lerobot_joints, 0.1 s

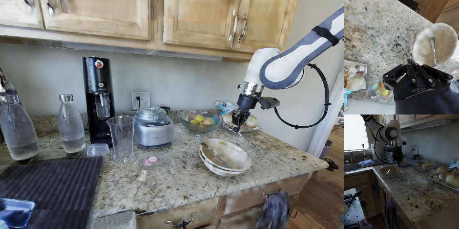R joints -22 7 38 -135 -2 150 0, 519 154 144, 11 7 -99, -29 96 3, 6. Camera 89 679 398, 87 -39 -31, -39 -92 5
{"j1.pos": -22.2, "j2.pos": 7.5, "j3.pos": 37.9, "j4.pos": -135.5, "j5.pos": -2.2, "j6.pos": 150.2, "j7.pos": -0.1, "grip.pos": 7}

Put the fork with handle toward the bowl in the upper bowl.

{"j1.pos": -19.5, "j2.pos": 7.0, "j3.pos": 39.0, "j4.pos": -136.1, "j5.pos": -3.3, "j6.pos": 154.1, "j7.pos": 1.3, "grip.pos": 0}
